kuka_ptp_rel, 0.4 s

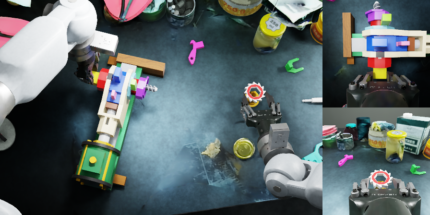R joints -53 24 -39 112 67 15 52, 450 -322 62, 86 -13 -50, -15 -99 -1, 59. L joints -28 -72 95 -62 -28 12 66, 577 103 127, -3 -1 -100, -89 45 2, 33. Camera 91 33 1278, 30 -7 -95, -23 -97 0

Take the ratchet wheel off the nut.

R: PTP_REL {A1 0.57, A2 8.40, A3 -1.33, A4 3.70, A5 -4.62, A6 -4.67, A7 12.97}
R: GRIP(17.5)
L: GRIP(0.0)
